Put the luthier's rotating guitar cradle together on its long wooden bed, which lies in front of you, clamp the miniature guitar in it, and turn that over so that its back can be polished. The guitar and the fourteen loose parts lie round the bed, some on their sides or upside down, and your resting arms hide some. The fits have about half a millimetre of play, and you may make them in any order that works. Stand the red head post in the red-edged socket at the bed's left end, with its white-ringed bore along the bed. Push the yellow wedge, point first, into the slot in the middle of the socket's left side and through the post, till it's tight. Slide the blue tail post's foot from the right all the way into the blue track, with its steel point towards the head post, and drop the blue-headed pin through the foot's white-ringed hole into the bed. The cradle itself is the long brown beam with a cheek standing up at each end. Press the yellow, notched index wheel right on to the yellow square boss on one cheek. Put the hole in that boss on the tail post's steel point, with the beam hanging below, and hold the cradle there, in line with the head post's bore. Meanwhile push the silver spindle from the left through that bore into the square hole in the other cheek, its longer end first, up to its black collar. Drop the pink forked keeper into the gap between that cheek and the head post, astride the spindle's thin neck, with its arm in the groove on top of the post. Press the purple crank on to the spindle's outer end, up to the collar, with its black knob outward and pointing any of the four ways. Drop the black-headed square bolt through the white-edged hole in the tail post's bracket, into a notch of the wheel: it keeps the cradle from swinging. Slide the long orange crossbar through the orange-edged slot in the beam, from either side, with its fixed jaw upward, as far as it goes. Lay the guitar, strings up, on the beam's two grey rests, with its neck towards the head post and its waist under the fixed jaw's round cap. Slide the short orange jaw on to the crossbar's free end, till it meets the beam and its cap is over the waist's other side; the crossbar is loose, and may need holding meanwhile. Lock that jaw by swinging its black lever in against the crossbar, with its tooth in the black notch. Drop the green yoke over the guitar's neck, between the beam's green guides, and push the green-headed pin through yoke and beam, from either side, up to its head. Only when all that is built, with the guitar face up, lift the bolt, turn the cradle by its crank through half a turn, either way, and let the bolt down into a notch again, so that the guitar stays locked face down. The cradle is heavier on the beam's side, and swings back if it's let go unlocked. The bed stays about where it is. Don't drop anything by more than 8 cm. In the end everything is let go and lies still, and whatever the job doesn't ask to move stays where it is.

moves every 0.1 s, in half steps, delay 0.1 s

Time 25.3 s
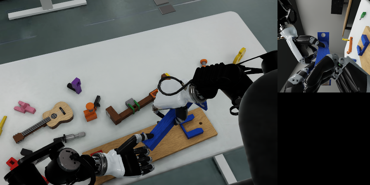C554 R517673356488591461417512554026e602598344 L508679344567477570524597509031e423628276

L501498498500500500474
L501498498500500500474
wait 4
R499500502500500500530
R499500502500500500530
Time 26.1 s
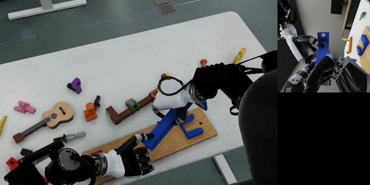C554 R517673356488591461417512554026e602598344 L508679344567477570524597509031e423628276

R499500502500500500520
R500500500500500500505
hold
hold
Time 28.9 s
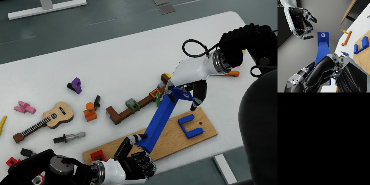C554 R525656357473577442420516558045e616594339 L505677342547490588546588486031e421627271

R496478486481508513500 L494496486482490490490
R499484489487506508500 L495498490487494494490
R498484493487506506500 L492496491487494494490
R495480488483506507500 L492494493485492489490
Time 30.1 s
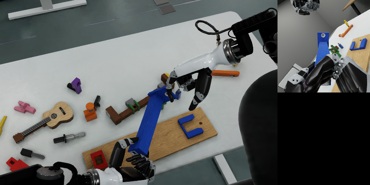C554 R522644350454547425426526562045e620594338 L500674338530510595567568472031e419623264

R495474490479508506500 L496494486481490486490
R497484495489506503500 L497498489490494493490
R501484496484508503500 L497498484486494491490
R501478490475512505500 L495494482478490484490
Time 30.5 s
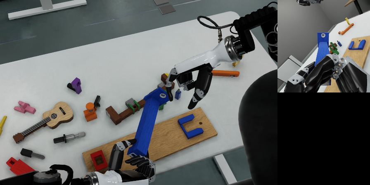C554 R521639348448535422428532562045e620594337 L499672336525518595574559469031e418622262

R504484495480512502500 L497496484483492488490
R508484496480514504500 L499500491493498496490
R511480493471518505500 L501500496
R517484493469520505500
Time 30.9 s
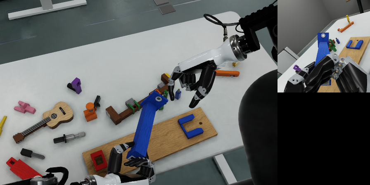C554 R522636347441521422433540562045e623594336 L498672335523524594578553467031e418621260

R519486493471522505500
R522490497471522505500
R526492498469522505500
R523496499469524505500
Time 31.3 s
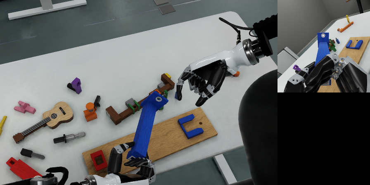C554 R525633345429502430440551562045e629594333 L499672335523524594578553467031e418621260

R521496500470524503500
R516500501470522503500
R511502504469520505500
R506506506467520504500
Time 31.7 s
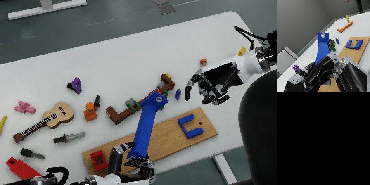C554 R529632345419484444448563558046e634596329 L499672334523524594578553467031e418621260

R504508508466518502500
R497510510466516502500
R491514514466518502500
R491520516468518502500
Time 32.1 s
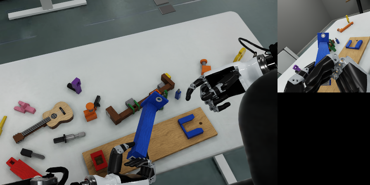C554 R529633347413470460453575547046e635598329 L499672334523524594578553467031e418621260

R493524517470516503500
R494518511479510502500
R496520513483510501500
R496522518482514503500
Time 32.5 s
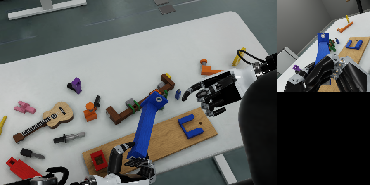C554 R527636349411462475455582537046e634600331 L499672334523524594578553467031e418621260

R496526520480514502500e491504508
R499518510487508502500e492498506
R499514510491506501500
R497516516487510502500
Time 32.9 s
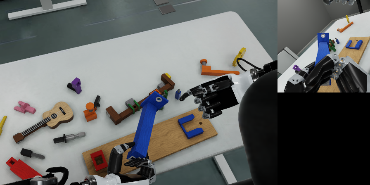C554 R527640353410458488457585531046e633601332 L499672334523524594578553467031e418621260

R498524518484514503500
R499526516485514501500
R500528515485512501500
R500526515487510502500
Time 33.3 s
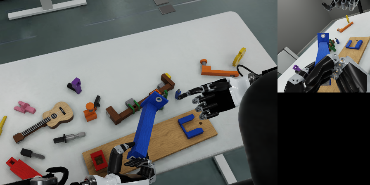C554 R526644356410456499457586527046e633603333 L499672334523524594578553467031e418621260

R501528517489512503500
R500526519489512503500
R501524515489510501500
R500524513489510501500
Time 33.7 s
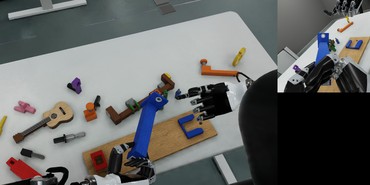C554 R526649359412454510457587523046e632606334 L499672334523524594578553467031e418621260

R500528513489512503500
R500532513487512502500
R501532511487512502500
R499528510489510501500 Le501508492
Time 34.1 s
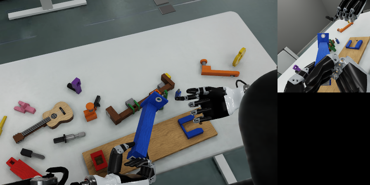C554 R526654362414454521457588519046e631609335 L499672334523524594578553467031e418621260

R498528506489508501500 Le501508492
R498530506489510503500 L502506494
R499534504489512503500
R499534504489510503500
